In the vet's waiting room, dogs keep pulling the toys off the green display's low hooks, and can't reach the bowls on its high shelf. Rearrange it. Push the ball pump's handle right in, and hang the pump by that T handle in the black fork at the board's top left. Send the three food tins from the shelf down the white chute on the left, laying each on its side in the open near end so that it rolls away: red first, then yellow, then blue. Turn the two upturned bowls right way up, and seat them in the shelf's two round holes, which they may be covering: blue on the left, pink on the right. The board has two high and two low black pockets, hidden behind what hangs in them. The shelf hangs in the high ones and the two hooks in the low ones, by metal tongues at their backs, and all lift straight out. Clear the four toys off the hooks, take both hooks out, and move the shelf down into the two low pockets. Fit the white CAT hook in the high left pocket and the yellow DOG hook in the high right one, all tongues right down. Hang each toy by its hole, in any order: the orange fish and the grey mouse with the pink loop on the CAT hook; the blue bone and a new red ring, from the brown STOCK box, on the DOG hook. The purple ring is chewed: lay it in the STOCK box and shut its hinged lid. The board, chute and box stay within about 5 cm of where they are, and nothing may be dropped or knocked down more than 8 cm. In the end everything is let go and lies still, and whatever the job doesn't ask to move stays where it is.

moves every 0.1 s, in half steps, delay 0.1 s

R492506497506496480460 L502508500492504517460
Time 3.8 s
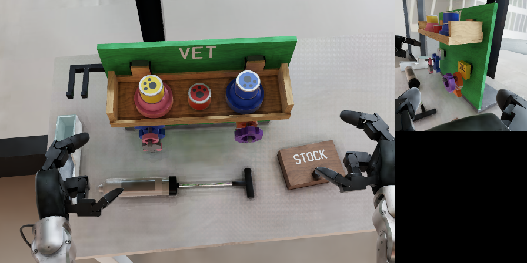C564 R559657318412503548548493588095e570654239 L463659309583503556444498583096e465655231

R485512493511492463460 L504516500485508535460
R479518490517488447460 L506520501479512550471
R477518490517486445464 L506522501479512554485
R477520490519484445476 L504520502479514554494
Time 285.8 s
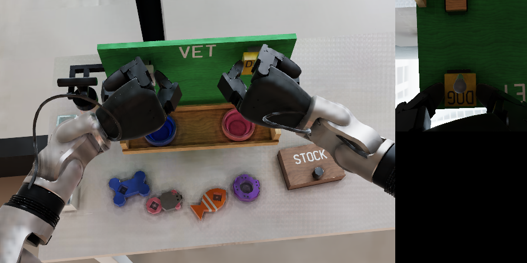C564 R525634339492532594400497493039e579618277 L481638336495533594600500505039e448624262

R502510498496500498490
R504512498494500495490
R504516496494502495490
R504514496494502495490
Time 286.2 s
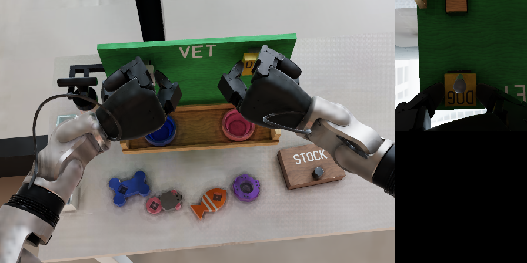C564 R526634339493533594400497493039e579618277 L481638336495533594600500505039e448624262

R502510496
R500508498
R500508498
R500508498
R500508498
R500508498
R500508498
R500508498
R500506498
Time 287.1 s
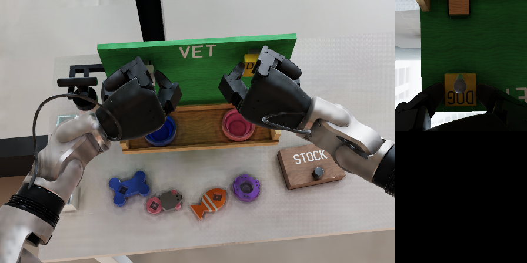C564 R526635339494534594400498494039e579618277 L481638336495533594600500505039e448624262

R500506498
R500506498
R500504498
R500504498
R500504498
R500504498
R500504498
R500510498 L500504500
R500516498500498500490 L500508500500498502490
R500518498 L498510500
R500524498502498498490 L500510500
R500524498 L500508500
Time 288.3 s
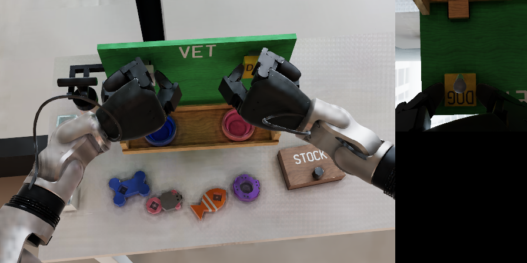C564 R526636339494534594400498494039e579619277 L481638336495532595600500505039e448624262

R500522498 L498510500
R500514498 L498510500
R500510496 L500508500
R500510496 L500508500
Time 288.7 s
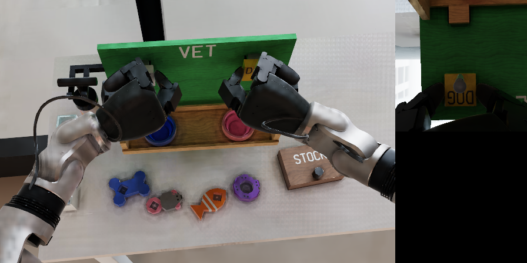C564 R526638339493533594400498494039e579620277 L481638336495531595600500505039e448624262

R500510496 L500510500
R500510498 L500510500
R500510498 L500508500
R500510496 L500508500
R500510496 L500510500
R500510498 L500510500
R500510498500500498521 L498508500496498502522
R500510496500500498521 L500510500496498502522
R500510496500500498514 L500510500496498502514
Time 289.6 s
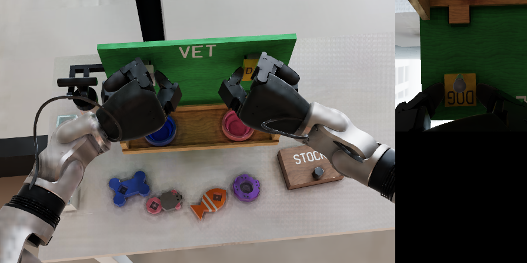C564 R526639339494533594400499494042e579620277 L481639336495533594600500505042e448624262

R498500500502500500511 L498496502502496498511
R498498500502500500509 L498494502502496498508
R500498500502500502507 L498494502504498498507
R498498500502498502506 L498492504504498498506
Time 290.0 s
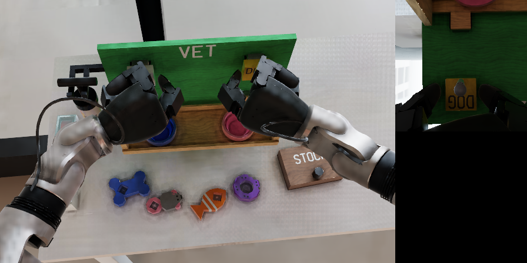C564 R526640338494534594400500494049e579620277 L482640336494535594600501506049e448625261

R498498500502498502505 L498490504504498500505
R500496502502500500505 L498492504502498500505
R500484480502500500505 L498480482502498500505
R502470456502500500505 L500466460504498500505
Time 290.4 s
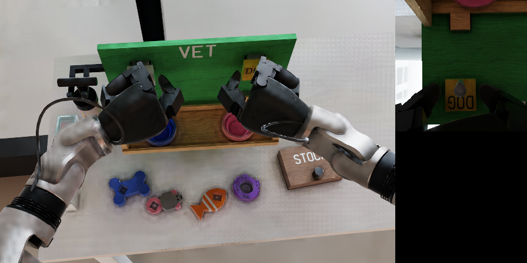C564 R527640338494534594400500494050e580620276 L481640335494534594600502506050e446625259

R509474447503502508496 L500472438499490486525
R516486451503504516500 L500480432497480470525
R527496464502510524500 L494490437496474459520
R535494471503512528500 L491490447496474459514
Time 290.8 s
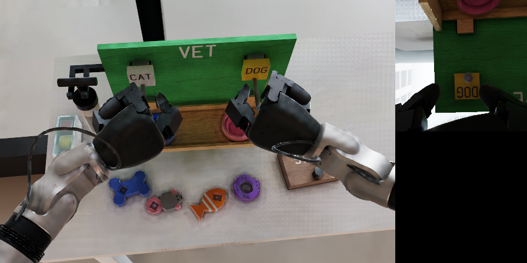C564 R530639330495535593400496497050e585619272 L480640324490538592599495513063e442624252

R539498473503514528500 L484500452492470457510
R542498476503514528500 L480508452490466455508
R540498476503514530500 L478516454486464455507
R542500476503514530500 L476518456484464456506
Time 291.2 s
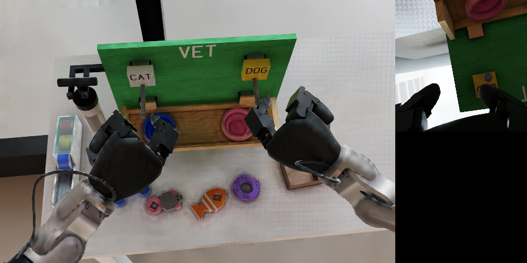C564 R537641325498536593402481506050e589621266 L478643314485548586591473531069e440627243

R542500476503516530500 L477524462480464456505
R544500476503516528500 L477528466478464456505
R544502476501516528500 L476534472476464458505
R544504476501516528500 L476538474476464460505
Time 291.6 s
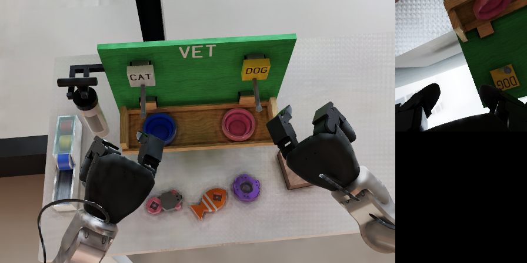C564 R545643320501537593408465515050e591624261 L474648307482563575573458553070e440631236

R544504476501516530500 L478542478474464459505
R547504474501516528500 L478544480472464459505
R547504474501516528500 L479548484471464461505
R547506474501516528500 L479550486469464461505
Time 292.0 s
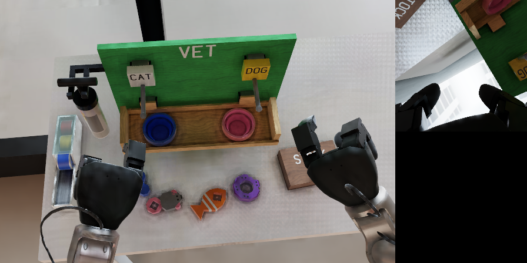C564 R553645316504539592417450525050e593626255 L471656304485578560549453573070e443635233

R545506474501516528500 L481552492469464463505
R545508474502516526500 L478556494467462465505
R545508474502516526500 L482558496467462465505
R547508474499516528500 L482554500467462465505
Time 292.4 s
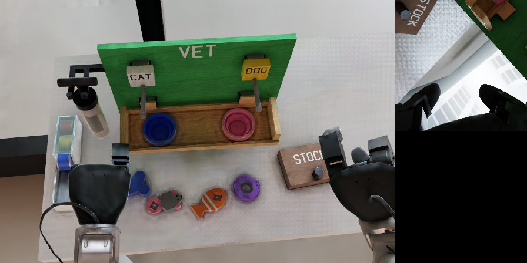C564 R561647311507541591429438533050e594627249 L468664303493590543521459589070e446641234

R547508474499516528500 L484556505467464465505
R547508474499516530500 L485556507465464467505
R530504483500510518500 L487558509465462467505
R511500491501504510500 L487558511465462467505
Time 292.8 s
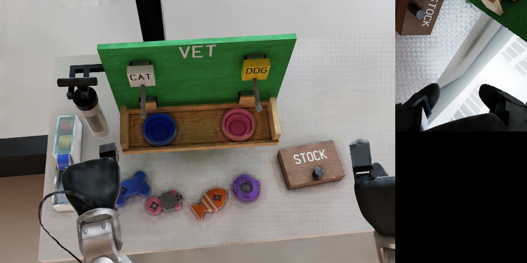C564 R569649307509543590444428541050e595628243 L466673305506596525494475597070e451646238

R500498496 L487556511467462469505
R499502494 L489554511467464471505
R499502494 L491536505478476482500
R499504494 L494520497489490491500
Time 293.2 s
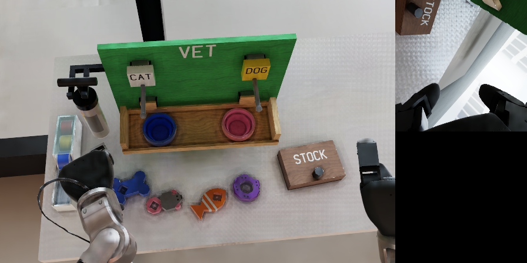C564 R570648307509543590446426541050e596628242 L465682308520597511470496595071e456648244

R501504494 L499508494
R501504494 L504504496
R501504494 L504502498
R501504494 L504502496
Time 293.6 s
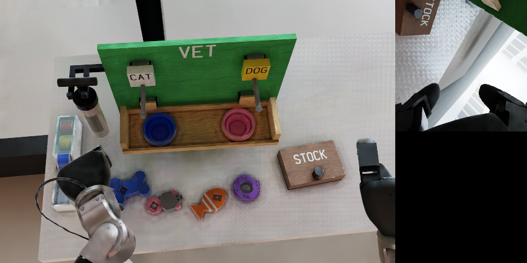C564 R570648307509543590446426540050e596628242 L464683308523597509467499594071e457649245

R501504494 L504502496
R501504494 L504502496
R500502496 L504502496
L504502496
L504502496
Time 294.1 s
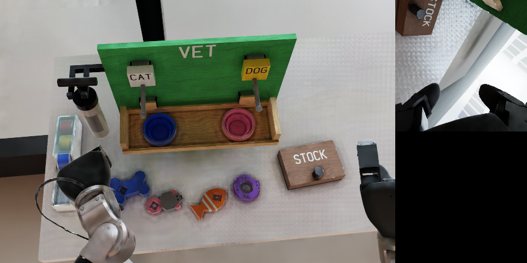C564 R570649307509543590446426541050e596628242 L464683308523597509467499594071e457649245

L504502496
L504502498
L502502498
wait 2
L502514498
L502524500
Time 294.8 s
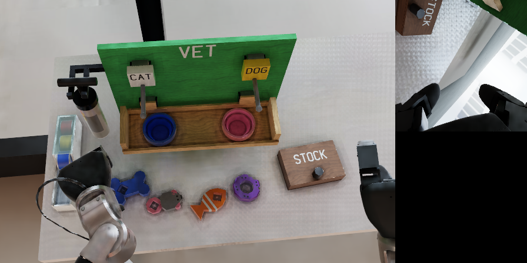C564 R570649307509543590446426541050e596628242 L464684308523597509467499594071e457649245

L502530500498498500500
L500526502
L500516500
L500514500
